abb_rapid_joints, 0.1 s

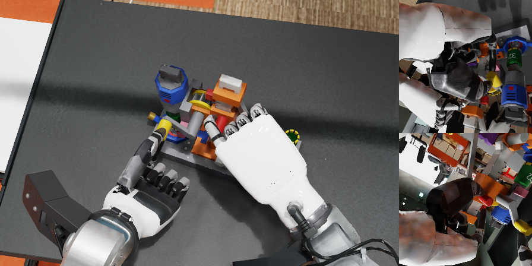R joints -35 -46 57 11 -64 10 -41, 374 -23 159, 73 43 -53, 15 66 74, 28, tips 11 83 183, 0 126 182, -11 82 116, -28 85 117, -46 87 119. L joints -14 16 -30 -30 -93 -20 77, 349 55 161, 98 -22 0, -2 -7 100, 15, tips 6 -85 182, -4 -119 178, -16 -84 118, -33 -83 117, -51 -87 118. Camera 93 -33 765, 40 6 -91, 14 -99 0
T_ROB_R: MoveAbsJ [-35.5,-45.6,57.1,10.7,-64.4,10.4,-41.3], vmax, fine, tool0;
T_ROB_R: g_MoveTo 28.0;
T_ROB_R: Set_thumb [10.5,83.1,182.8];
T_ROB_R: Set_index [-0.3,126.0,182.5];
T_ROB_R: Set_middle [-10.7,82.2,116.2];
T_ROB_R: Set_ring [-28.1,84.6,116.9];
T_ROB_R: Set_little [-46.0,86.9,118.8];
T_ROB_L: MoveAbsJ [-14.1,15.9,-30.0,-29.6,-93.3,-20.4,77.2], vmax, fine, tool0;
T_ROB_L: g_MoveTo 14.9;
T_ROB_L: Set_thumb [5.9,-85.5,182.2];
T_ROB_L: Set_index [-4.1,-119.3,178.1];
T_ROB_L: Set_middle [-15.7,-83.5,118.1];
T_ROB_L: Set_ring [-33.0,-83.1,116.6];
T_ROB_L: Set_little [-50.8,-86.7,117.7];

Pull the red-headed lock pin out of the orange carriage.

T_ROB_R: MoveAbsJ [-36.1,-44.4,57.8,13.0,-64.8,9.7,-42.1], vmax, fine, tool0;
T_ROB_R: g_MoveTo 36.3;
T_ROB_R: Set_thumb [10.5,83.5,182.7];
T_ROB_R: Set_index [-0.3,125.7,182.4];
T_ROB_L: g_MoveTo 0.0;
T_ROB_L: Set_thumb [5.9,-85.3,182.3];
T_ROB_L: Set_middle [-15.6,-83.6,117.9];
